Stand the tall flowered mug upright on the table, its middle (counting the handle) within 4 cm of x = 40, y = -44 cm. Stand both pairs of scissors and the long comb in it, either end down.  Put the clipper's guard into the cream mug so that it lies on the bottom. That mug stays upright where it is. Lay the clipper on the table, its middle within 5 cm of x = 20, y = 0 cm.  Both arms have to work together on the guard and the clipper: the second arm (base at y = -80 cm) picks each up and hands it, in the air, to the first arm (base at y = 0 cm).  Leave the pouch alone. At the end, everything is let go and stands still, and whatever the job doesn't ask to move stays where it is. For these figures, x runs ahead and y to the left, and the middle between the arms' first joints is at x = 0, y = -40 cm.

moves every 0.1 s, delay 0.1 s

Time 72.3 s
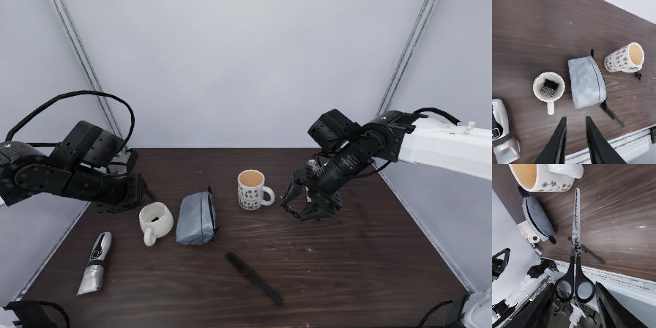C539 R526601330440580494577555469054 L440603337529583549594467500023

R463449527478522516500
R462449529478522516500
R462448531479521517500
R469454526484517514500
R478461520489512512500
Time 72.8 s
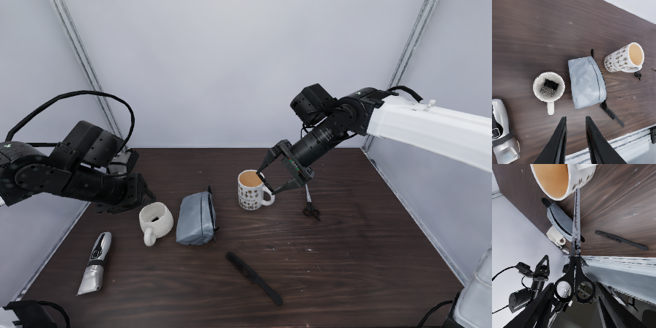C539 R511590341428569493558554439054 L440603337529583549594467500023

R485466514494508510500
R489468510497506509500
R491469510499504509500
R491469509500504508500
R491470510501503508500
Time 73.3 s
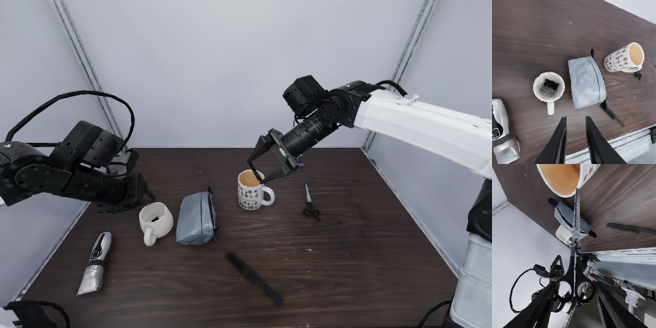C539 R506586346425565493550550429054 L440603337529583549594467500023

R491470510501503508500
R492472508501502508500
R495473506501502507500
R497474504502501507500
R497474503502501507500
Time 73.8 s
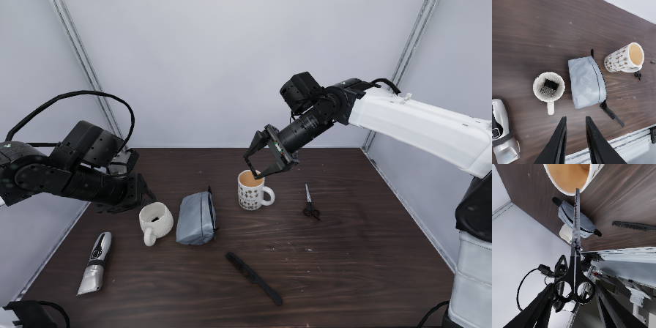C539 R504585348424564494548550427054 L440603337529583549594467500023

R498474503502501507500
R498474503503501506500
R498477503503501506500
R499483501502501504500
R500491500
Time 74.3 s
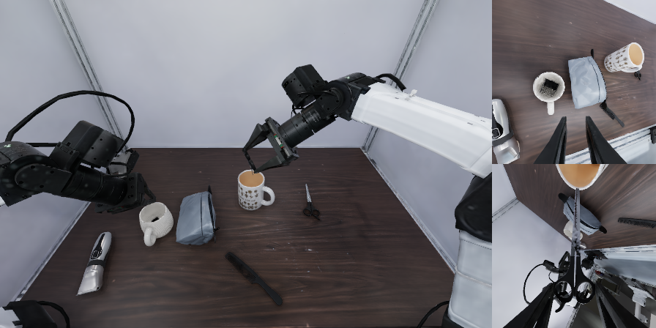C539 R503581349421561495545552428054 L440603337529583549594467500023

R501493499
R501494499
R501494499
R501495499
R501495499
R501495499
R501496499
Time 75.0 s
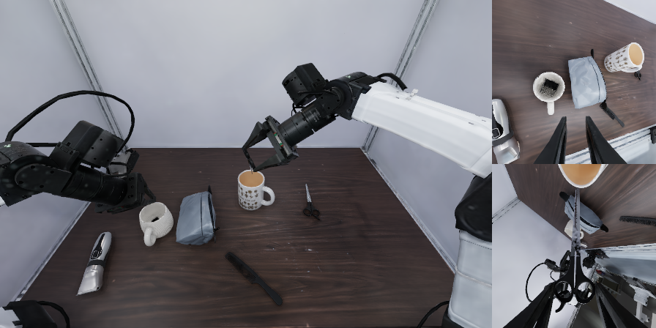C539 R503580349420560495544553427054 L440603337529583549594467500023

R501497499
hold
hold
R500503500
R500503501
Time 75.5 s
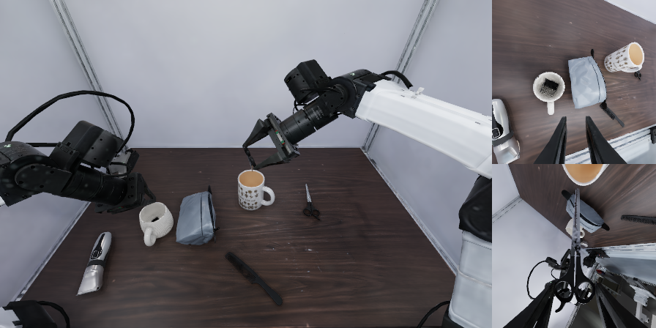C539 R503578349420559496543554428054 L440603337529583549594467500023

R500503500
R500503500
R500503500
R500503500
R500503500
R498506506495501503500
R497509512489502507500
R498520522484504509500
R499533530480505509500
R497535523482503506500
R494543521485502503500
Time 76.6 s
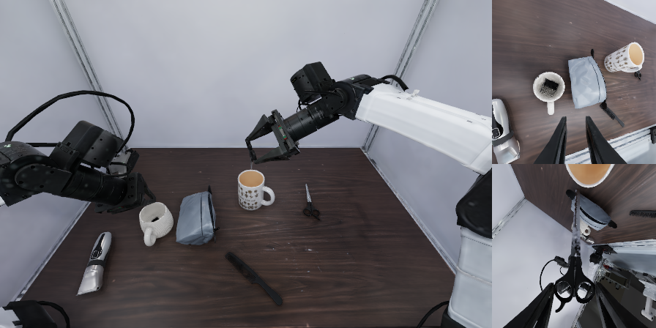C539 R504579356415552496535551421054 L440603337529583549594467500023

R493546517489501502500
R494541514492500502500
R495549516493500500500
R496552515494499500500
R496549512494499499500
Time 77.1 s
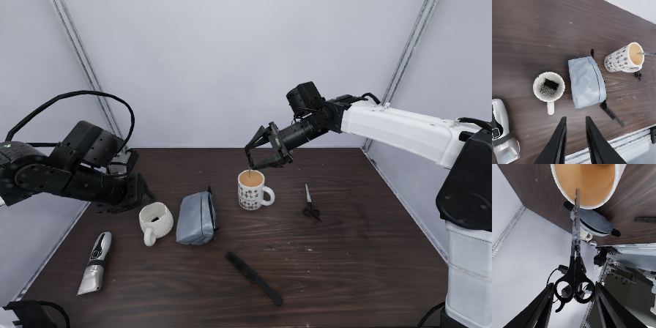C539 R503590362413549494531546417054 L440603337529583549594467500023

R497548509494499499500
R497543507494499499500
R498539505495499499500
R498537504494498499500
R499533502494498499500
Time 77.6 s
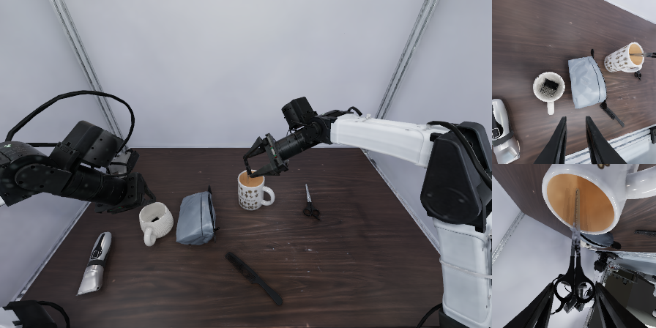C539 R502600366413549494531545416054 L440603337529583549594467500023

R500531501494498499500
R501529501494499498500
R501529500495499498500
R502531500494499498500
R502533500494499498500
